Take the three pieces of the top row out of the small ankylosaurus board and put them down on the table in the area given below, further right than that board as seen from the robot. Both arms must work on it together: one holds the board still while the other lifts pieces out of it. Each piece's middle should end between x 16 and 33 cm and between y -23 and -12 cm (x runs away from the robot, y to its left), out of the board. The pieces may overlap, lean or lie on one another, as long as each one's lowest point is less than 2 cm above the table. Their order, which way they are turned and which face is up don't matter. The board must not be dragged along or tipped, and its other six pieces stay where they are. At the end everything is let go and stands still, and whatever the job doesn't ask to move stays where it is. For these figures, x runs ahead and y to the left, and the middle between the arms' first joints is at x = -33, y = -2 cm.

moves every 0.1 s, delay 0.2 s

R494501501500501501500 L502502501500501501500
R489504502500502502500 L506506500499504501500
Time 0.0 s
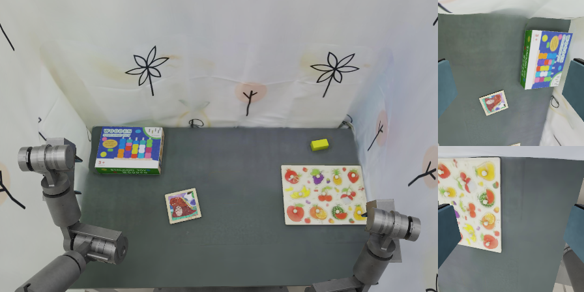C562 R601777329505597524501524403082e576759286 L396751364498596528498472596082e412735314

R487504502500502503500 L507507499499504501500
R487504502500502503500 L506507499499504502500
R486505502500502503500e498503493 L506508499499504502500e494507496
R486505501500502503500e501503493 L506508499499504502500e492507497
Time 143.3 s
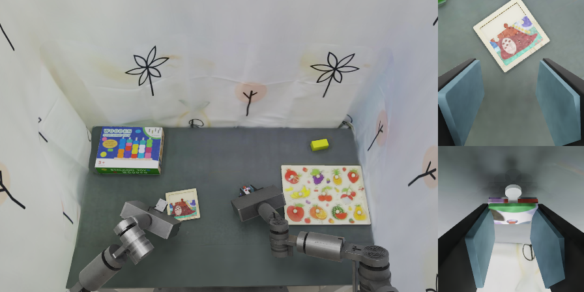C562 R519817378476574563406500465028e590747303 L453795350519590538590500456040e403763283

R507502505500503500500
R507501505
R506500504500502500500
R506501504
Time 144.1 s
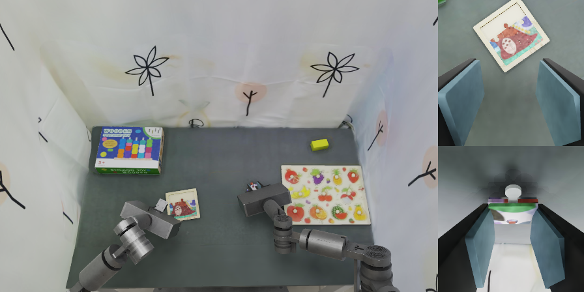C562 R525818382481574565404500471028e591747303 L453795350519590538590500456040e403763283

R503501502500501500500
R503501502
R502501501
R502501501500501500500
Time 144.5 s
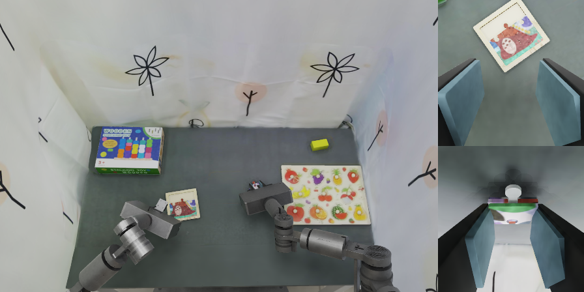C562 R526819383482574565404500473028e591747303 L453795350519590538590500456040e403763283

R502501501
R502501501
R502502501
R502502501500501500500e497503496
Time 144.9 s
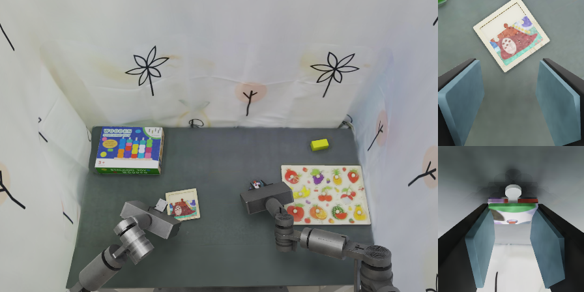C562 R527819383482574565403500474028e591747303 L453795350519590538590500456040e403763283

R501502501
R500502500
hold
R500502500
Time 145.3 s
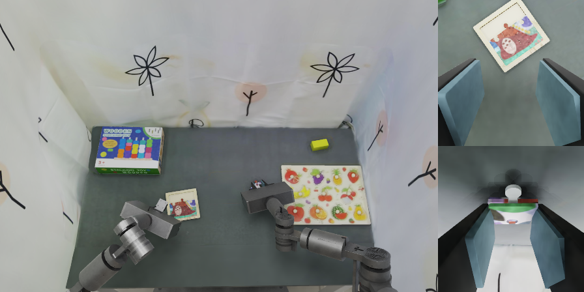C562 R528820384483574565403500475028e591748302 L453795350519590538590500456040e403763283

R500502500
R500502500
R500502500
R500502500
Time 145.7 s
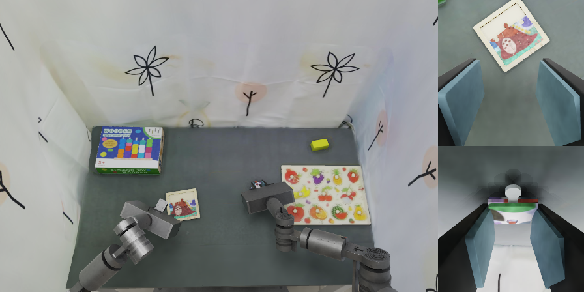C562 R528820384483574565403500475028e591748302 L453795350519590538590500456040e403763283

hold
R500501500500500500516
R500501500500500500516
R500500500500501500507
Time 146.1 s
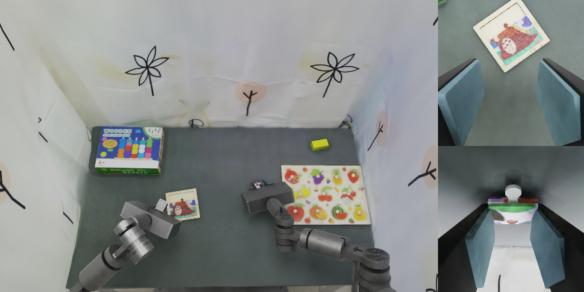C562 R528821384483574565403500475032e590748302 L453795350519590538590500456040e403763283

hold
hold
hold
hold
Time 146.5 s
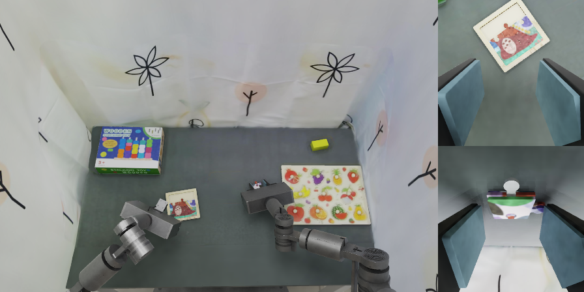C562 R528821384483574565403500475043e590748302 L453795350519590538590500456040e403763283

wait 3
R500496500
R500491500
R499488498
R499487497
R499488498
R499488497
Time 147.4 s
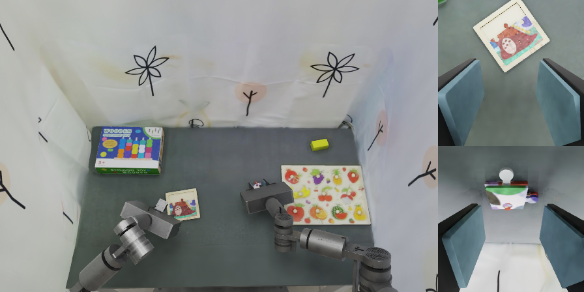C562 R527818383483574565403500476043e591748302 L453795350519590538590500456040e403763283

R499487496
R499487495
R499492497
R499492496
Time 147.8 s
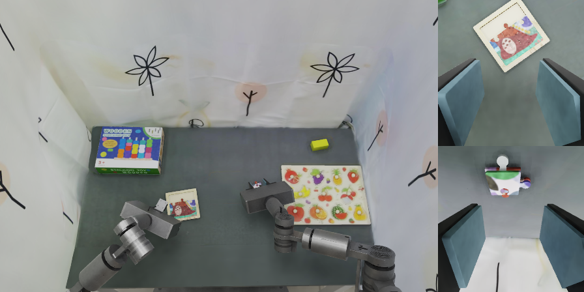C562 R527812381483574565403500476043e594747303 L453795350519590538590500456040e403763283

R498489494
R498491495
R499496498e501503496
Re500503496
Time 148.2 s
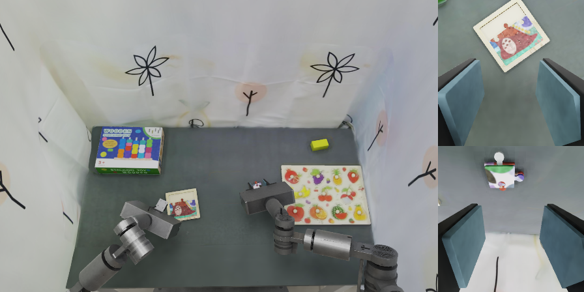C562 R526808379483574565403500476043e595747303 L453795350519590538590500456040e403763283

hold
hold
hold
hold
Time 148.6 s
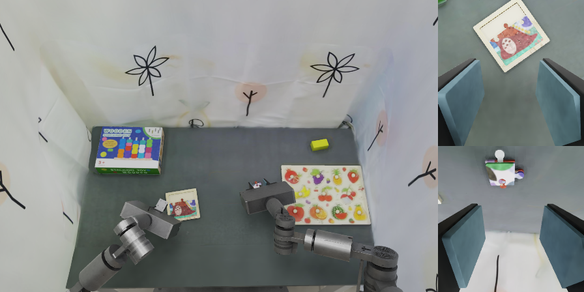C562 R527808379483574565403499476043e595747303 L453795350519590538590500456040e403763283

hold
hold
hold
hold
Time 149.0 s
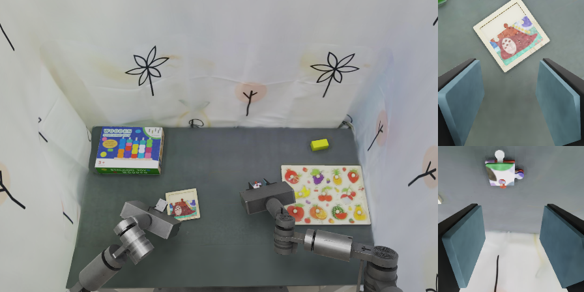C562 R527808379483574565403499476043e595747303 L453795350519590538590500456040e403763283

hold
hold
hold
hold
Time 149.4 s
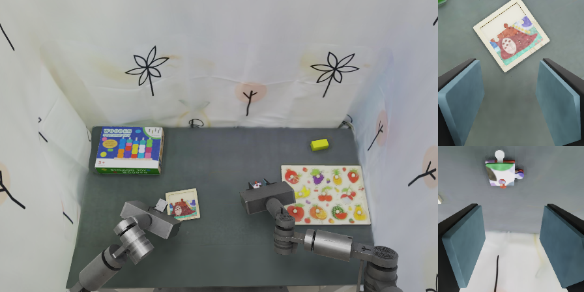C562 R527808379483574565403500476043e595747303 L453795350519590538590500456040e403763283

hold
hold
hold
hold
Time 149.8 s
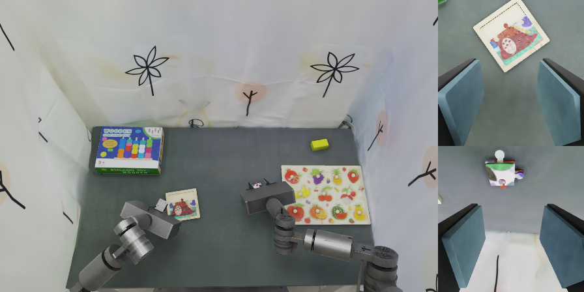C562 R527808379483574565403500476043e595747303 L453795350519590538590500456040e403763283

done
